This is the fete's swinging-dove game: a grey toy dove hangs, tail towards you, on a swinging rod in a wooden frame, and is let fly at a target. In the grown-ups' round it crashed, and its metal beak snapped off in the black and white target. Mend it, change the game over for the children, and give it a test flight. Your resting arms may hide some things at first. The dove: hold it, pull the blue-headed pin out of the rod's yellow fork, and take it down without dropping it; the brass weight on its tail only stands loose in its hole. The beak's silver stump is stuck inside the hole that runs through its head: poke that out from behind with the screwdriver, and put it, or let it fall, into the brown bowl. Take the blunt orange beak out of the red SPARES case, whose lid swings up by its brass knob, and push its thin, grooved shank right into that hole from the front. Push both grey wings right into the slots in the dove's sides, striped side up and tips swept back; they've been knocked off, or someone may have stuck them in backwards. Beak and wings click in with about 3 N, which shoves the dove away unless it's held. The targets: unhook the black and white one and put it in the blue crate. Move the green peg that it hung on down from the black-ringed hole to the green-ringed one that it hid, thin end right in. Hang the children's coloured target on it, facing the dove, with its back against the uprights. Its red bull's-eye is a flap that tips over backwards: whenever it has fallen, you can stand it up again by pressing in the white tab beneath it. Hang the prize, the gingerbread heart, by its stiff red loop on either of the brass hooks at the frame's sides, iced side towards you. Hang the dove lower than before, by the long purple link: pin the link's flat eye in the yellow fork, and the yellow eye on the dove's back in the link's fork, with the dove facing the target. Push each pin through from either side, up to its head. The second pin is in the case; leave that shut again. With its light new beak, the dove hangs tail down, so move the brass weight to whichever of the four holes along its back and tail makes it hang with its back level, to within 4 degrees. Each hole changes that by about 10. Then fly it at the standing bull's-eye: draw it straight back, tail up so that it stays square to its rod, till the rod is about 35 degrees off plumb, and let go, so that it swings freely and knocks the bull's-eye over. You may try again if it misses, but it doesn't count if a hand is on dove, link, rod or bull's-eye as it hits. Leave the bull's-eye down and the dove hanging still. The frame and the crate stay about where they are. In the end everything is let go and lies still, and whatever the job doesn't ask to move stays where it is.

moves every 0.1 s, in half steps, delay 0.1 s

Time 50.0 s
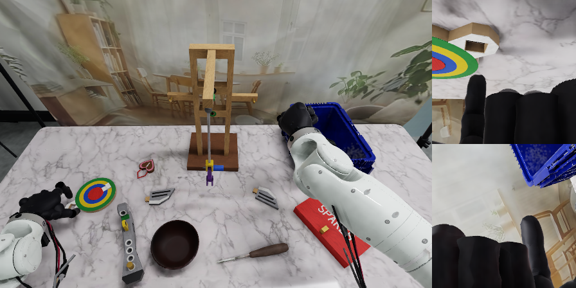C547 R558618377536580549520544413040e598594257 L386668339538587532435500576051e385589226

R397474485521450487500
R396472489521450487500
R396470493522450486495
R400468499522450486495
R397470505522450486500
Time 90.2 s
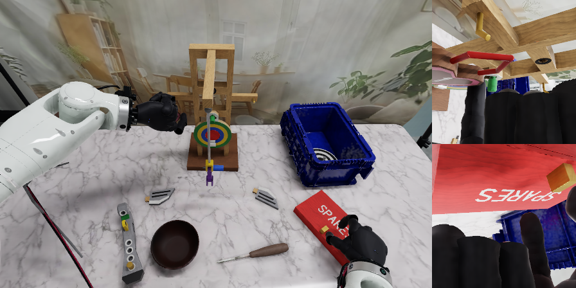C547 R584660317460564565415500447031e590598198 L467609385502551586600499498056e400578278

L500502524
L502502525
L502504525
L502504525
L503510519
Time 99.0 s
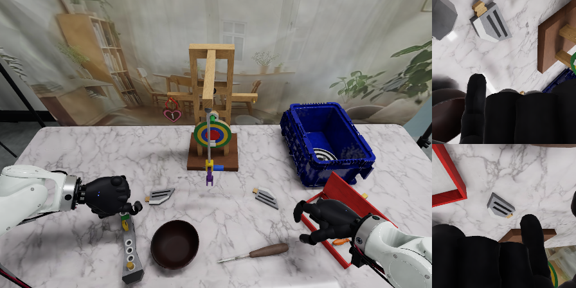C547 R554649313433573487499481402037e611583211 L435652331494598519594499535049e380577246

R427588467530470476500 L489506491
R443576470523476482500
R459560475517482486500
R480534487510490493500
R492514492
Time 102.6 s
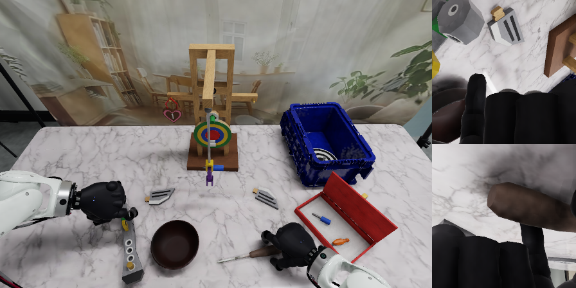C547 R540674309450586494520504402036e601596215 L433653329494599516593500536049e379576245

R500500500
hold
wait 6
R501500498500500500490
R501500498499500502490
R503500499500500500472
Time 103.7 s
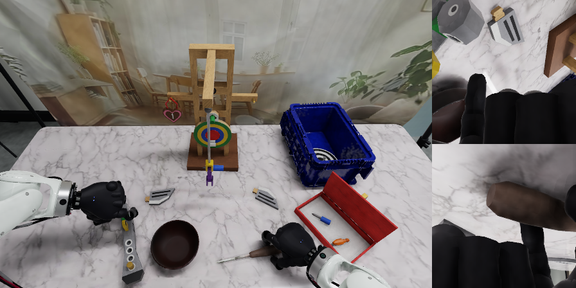C547 R540674309450586493519504402028e601596215 L433653329494599516593500536049e379576245

R504500500500500500476
R504502500500500500485
R502502501500500500485
R502500501500500500485
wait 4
L499514508
L495526515
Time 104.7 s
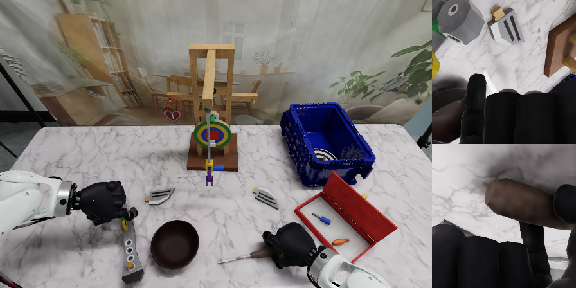C547 R540674309450586493519504402019e601596215 L432654329494599516593500536049e379577246

L496532520500502500493
L496530520500502500493
L497530523500502500495
L497530521
L500518515502500501462
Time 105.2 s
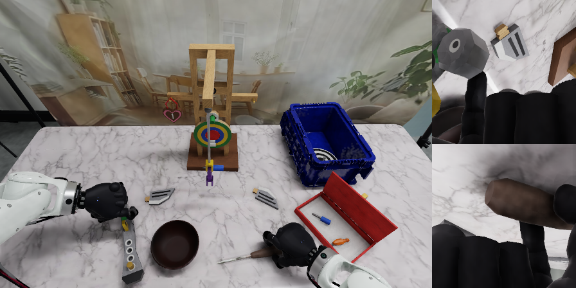C547 R541674309450586493519504402019e601596215 L431661333494599516594500535040e383582250

L502506505502500501462
L501500503499500502478
L502500501499500502478
L502500501500502500478
hold
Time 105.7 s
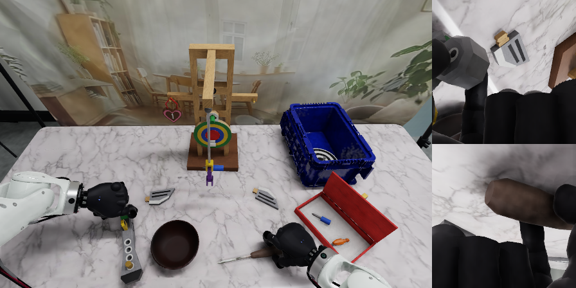C547 R541674309450586493519504402019e601596215 L430663334494599516594500535026e384583251

hold
hold
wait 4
L500482500
L500464500
R500484500 L501444494501484498490
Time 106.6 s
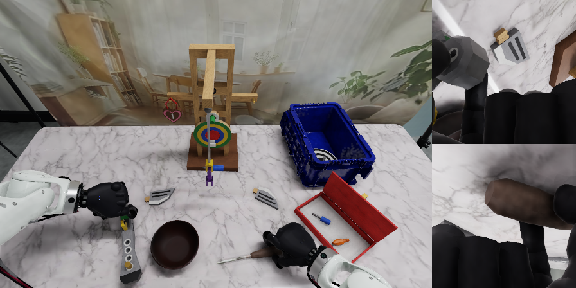C547 R541674309450586493519504402019e602596214 L431661334494599515594500534026e383582250

R500466500 L501434487501468498490
R497438503501500498490 L510444472497464497490
R494420504502498496490 L521454468497460497490
R489402510501498492490 L533468466497460497490
R485394515499498487490 L541474466498460495490
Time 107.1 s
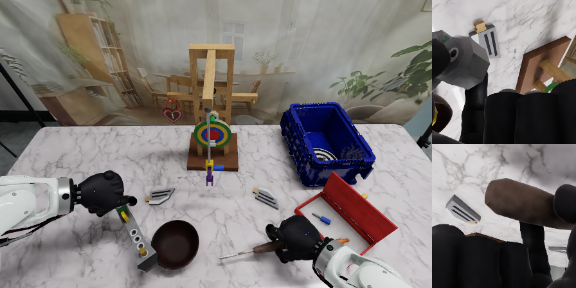C547 R541662309453588492519502402019e606590214 L433648332492599513577498564026e377574239

R478386521500496485490 L552484466498460495490
R477386523501496483490 L559488465497460497490
R475386532501496478490 L568494465496460494490
R472386538501496474490 L576496468497460492490
R464390547501496468490 L580502468497460492490
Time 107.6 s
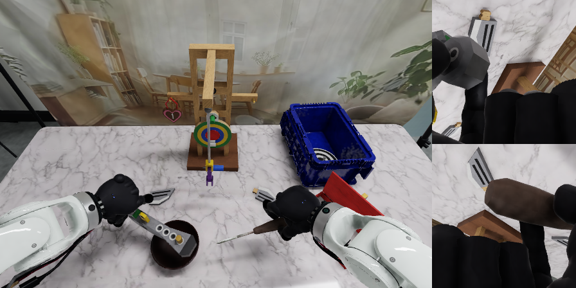C547 R538636314471595487520493402019e610586223 L445645325490599508545498589026e377575234

R457394553499494462490 L584504468499460493490
R452394558498492460490 L589506467498458490490
R453394560499492458490 L591508468496458489490
R453428541502494470490 L588506469496460489490
R453460521505496485490 L587504471498460490490
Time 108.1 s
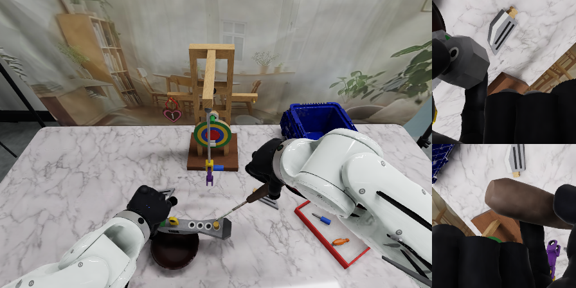C547 R530613326506598482519481404019e598595256 L463646319492600503506498600026e393597233

R455502498499498493490e476492544 L582502473499458493490
R452520490e486494527 L580502472497458492490
R454532486 L564500478497466492490
R451534483 L549498483497476492490
R469520486 L525500489498488495490
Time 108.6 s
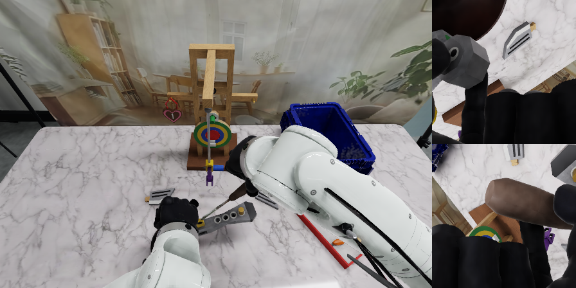C547 R519615326512598483518481404019e590595266 L479646313496600500470499595026e417614233

R486508492 L511502494e520506485
R496500498 Le510504487
R496500498e505494504
R496500498
hold
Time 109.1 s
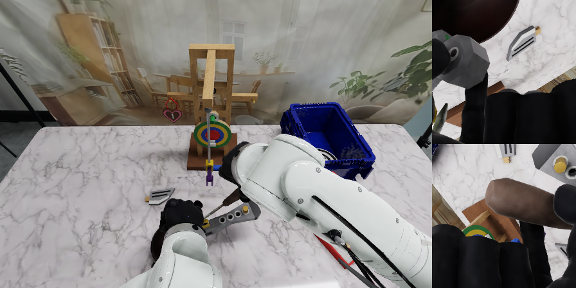C547 R517617324512598482519480404019e589596267 L482647312498600499467500594026e423615231

hold
hold
R497504497501500503490
R498508495502502505490
R500512491
R498512490500502504490
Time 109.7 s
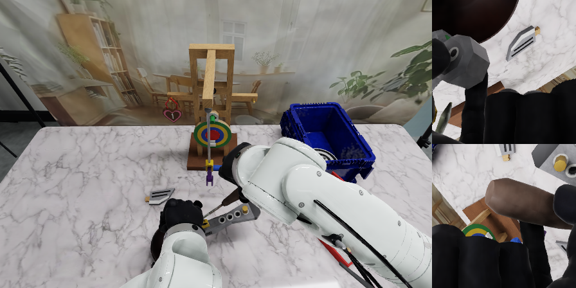C547 R516618324510598483519481404019e590596266 L482647312498600499467500594026e423615231

R498514490499502506490e516492494
R500512491e517490497
R496508494500502500490
R489506495
R487508494
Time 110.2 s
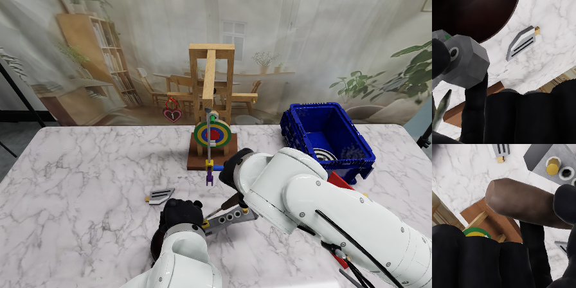C547 R516621323506598483517482403019e592595264 L482647312498600499467500594026e423615231

R490510493
R490510493e502496505
R490510493e503494508
R490506498
R488508497
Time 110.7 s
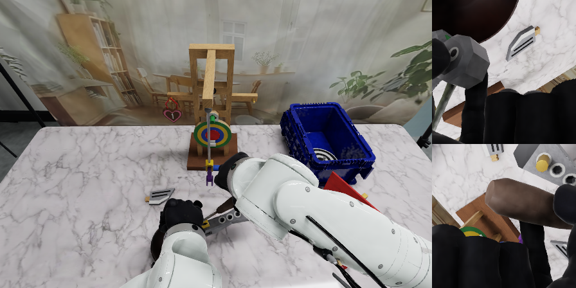C547 R513623322506598482517482403019e591595265 L482647312498600499467500594026e423615231

R488506497
R488508497
R487508494
R487508494e499496506
R487508494e501494507
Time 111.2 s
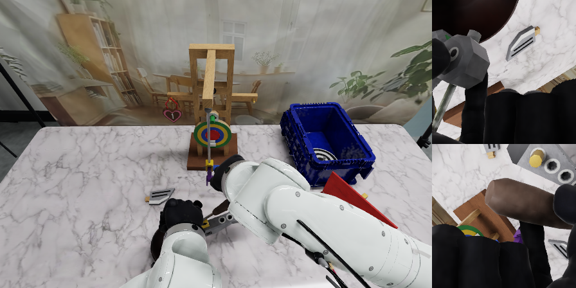C547 R511624321506598483517482403019e589596266 L482647312498600499467500594026e423615231

R488508497
R491508496
R489508495
R487508494
R487508494
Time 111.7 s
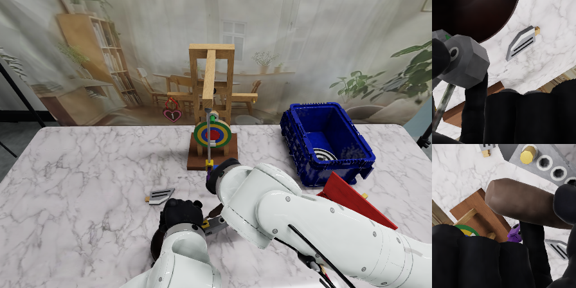C547 R508626320506598483517482403019e588596267 L482647312498600499467500594026e423615231

R494506495
R497504497
R499502497
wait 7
R515490505
R533478510
R544468515
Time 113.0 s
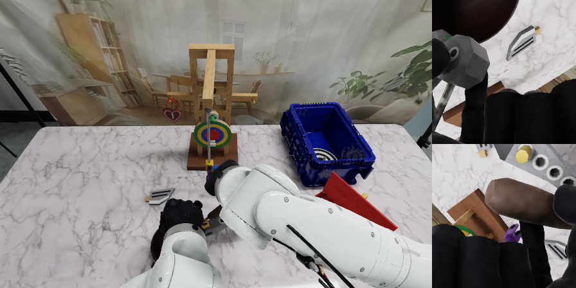C547 R509626320506598482517481403019e589596267 L482647312498600499467500595026e423615231

R543464517
R552456521
R563446526
R567456526505500504490e563450477
R564470520507500510490e565452461
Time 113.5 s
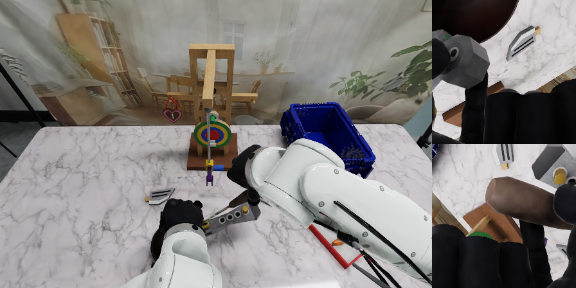C547 R522617324506598481518480404019e599588263 L482647312498600499467500595026e423615231

R554526491507502518490
R540576465507502529490
R540604444500502530490
R542602444502502529490
R542604449502502529490
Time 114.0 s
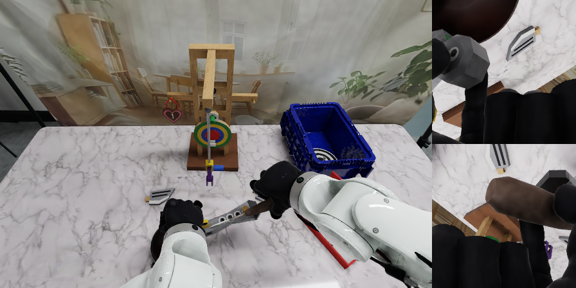C547 R533629319482598488520492402019e616577243 L482646312498600499467500594026e423615231

R542608449500502529490
R536614459500504529490
R527620464500504529490
R515616476500502524490
R508610486500502520490
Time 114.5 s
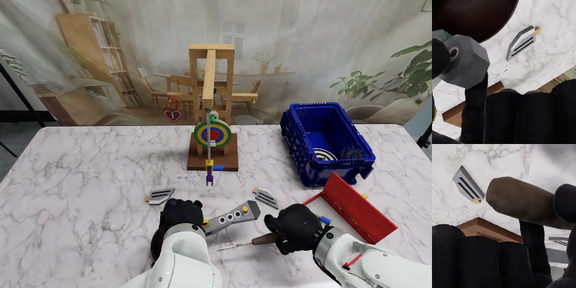C547 R540655310455589493520502402019e618574231 L482646312498600499467500594026e423615231

R506580496501502512490
R507558499
R504540502
R500532504
R500516504
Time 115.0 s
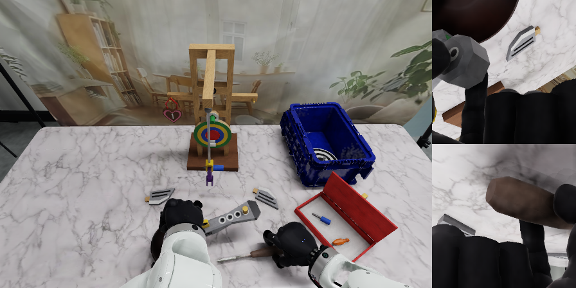C547 R540672308449586493519504402019e613585229 L482646312498600499467500594026e423615231

R500502504
hold
hold
R501500503499500502514
R499498502
R500498500500500500514
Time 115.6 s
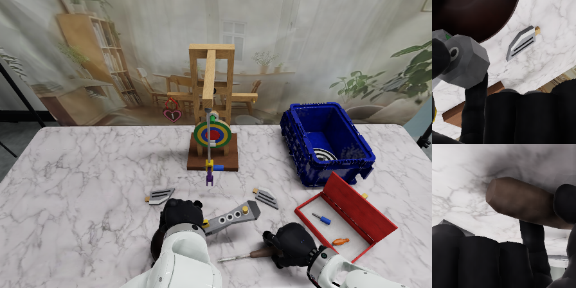C547 R540674309448585493519503402022e612586229 L482646312498600499467500594026e423615231

R500496500502500501507
R506468501500500500506
R513440501
R546446505505496489500
R577470504508492477500
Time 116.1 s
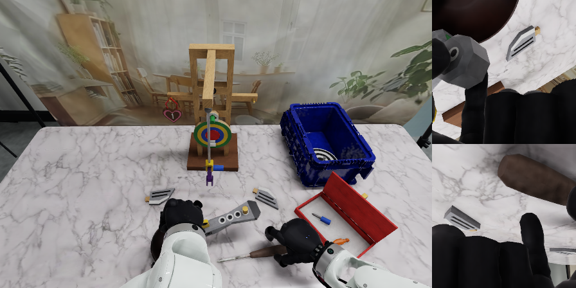C547 R543667309449586493519504402032e615580230 L482646312498600499467500594026e423615231

R599484505508490473500
R602484506510490474500
R607488506509490471496
R609490505509490471500
R609498507509490469500
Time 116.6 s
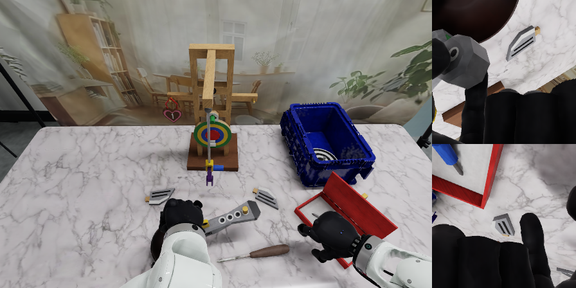C547 R568662311472596497529506405032e622564231 L482646312498600499467500594026e423615231

R609508507509490465500
R584520507508490468500
R561528505507492475500
R530518502504498486500
R511506500
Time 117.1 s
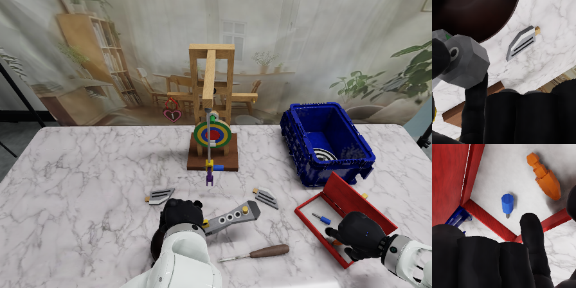C547 R589665312497600503539504408032e623559232 L482646312498600499467500594026e423615231

hold
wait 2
R499510506500498500495
R498520510500498500495
R500522511
R501514507
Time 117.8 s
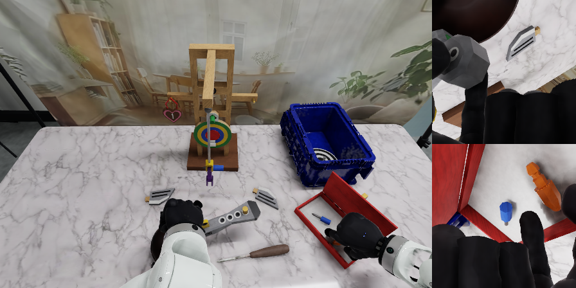C547 R589668313499600503540503408027e622562232 L482646312498600499467500594026e423615231

R502510505
R499514506
R499520506
R501520507
R502516505
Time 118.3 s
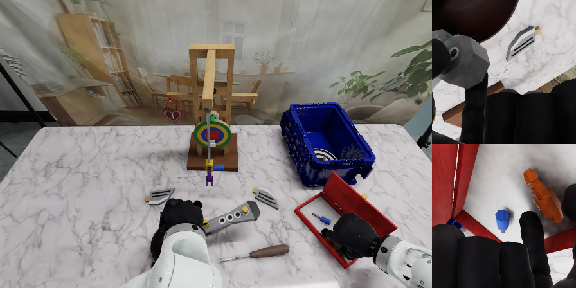C547 R589672315499600503540504408027e621567232 L482646312498600499467500594026e423615231

R500510504e496512500
R501506503
R502508496e496512498
R501498498
R500500500500500500500
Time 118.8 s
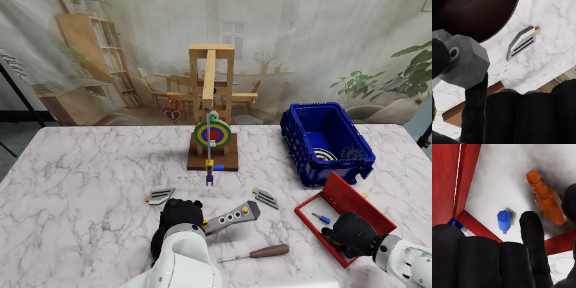C547 R589672316499600504540504408027e621568232 L482646312498600499467500594026e423615231

R500500500
hold
hold
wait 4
R499502497498500499490
R500502496498502499490
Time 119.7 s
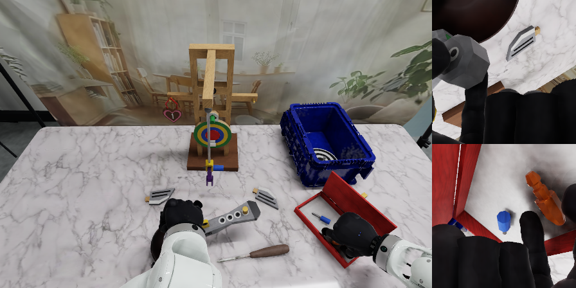C547 R590672316499600504540504408023e621568232 L482646312498600499467500594026e423615231

R499504497498502499482
R499504497498500499485
R499504497498500499492
R499504497498500499492
R499504497497500501493
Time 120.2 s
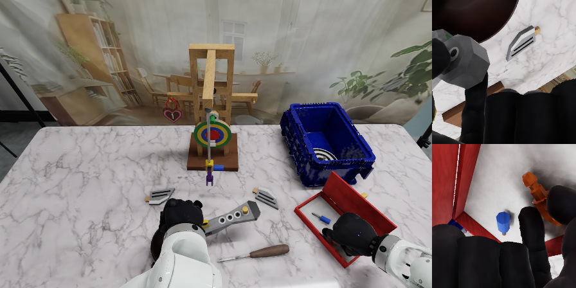C547 R589673316499600504540504408011e621568232 L482646312498600499467500594026e423615231

R499504497
R499504497
R500504496
R500504496
R500504496
R500486496 L505500502501510503490
R500468496 L513498506501520503490
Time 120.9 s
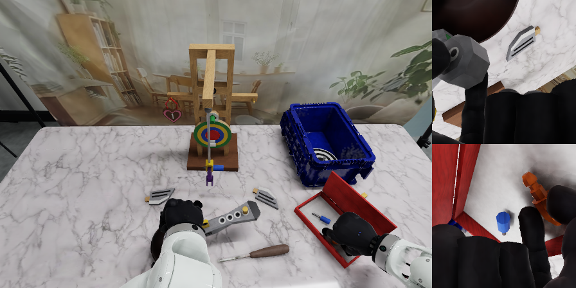C547 R589672315499600503540503408011e621567232 L482647312497600499469500595026e422615232

R490450502493504501493 L523496508501532503490
R480444506487510505493 L528494510501542503490
R451460516473520512493 L528494510501544503490
R433476523459530519493 L525494513503542503490
R421478535457532523493 L527494514503542503490
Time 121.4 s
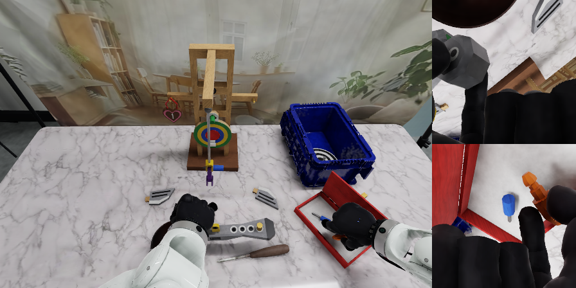C547 R584664316492599485527488404011e622562234 L489647314495600500501500600026e414612236

R425478541458532521493 L527494512502544505490
R427478542458532521493 L527494512502544505490
R433478542459532519493 L527496514503542503490e482486525
R435480543457534518493 L527496514503542503490e486486527
R434480545456536520493 L524496515500542504490
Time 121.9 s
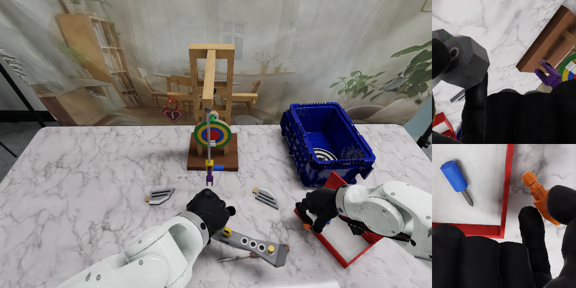C547 R565661323465580452503450414011e614579243 L497646316493600504541500591026e408608244

R433482542456536520493 L523496517500542504490
R436484541456534520493 L525496518503542503490
R435486537454534519493 L526498516503542503490
R436486535454536519493 L526498516500542504490
R436486531454536519493 L526498516500542504490
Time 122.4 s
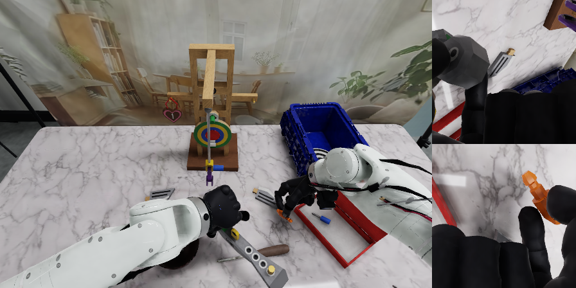C547 R547657331435547441492417444011e599591260 L505645318492599507574501567026e407604254

R436488526454536519493 L530494516503542503490
R435488524453534521493 L531496514501542503490
R436488522453534521493 L530496516500542504490
R437488518452536518493 L524496515502534505490
R437488514452536518493 L520496513501526503490
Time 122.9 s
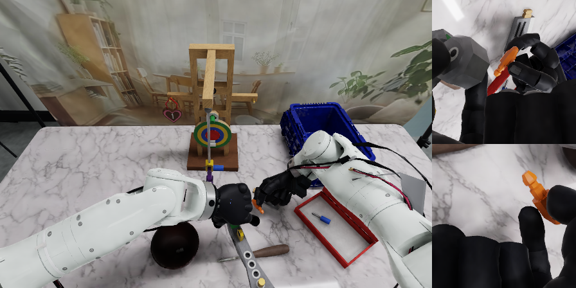C547 R529655337412509454497401487010e584595273 L512645321493599510594504534026e410599266

R436488506453536521493 L510500507500514500490
R434488501453536521493 L502500505
R447492496461528518493
R459496493470520513493
R480498496483512508493
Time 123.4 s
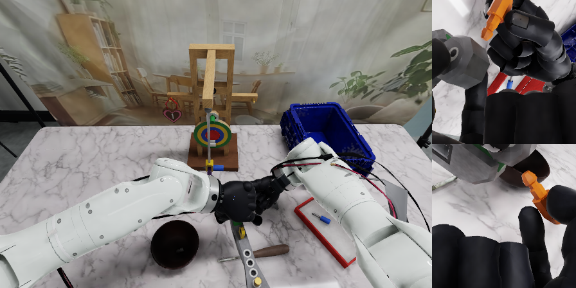C547 R513652338403481484514404524010e574597276 L514645322493599511597504526026e412597270

R493500497496504505493 Le497492507
Le497492507
Re507496503
Re507494503
R507502499
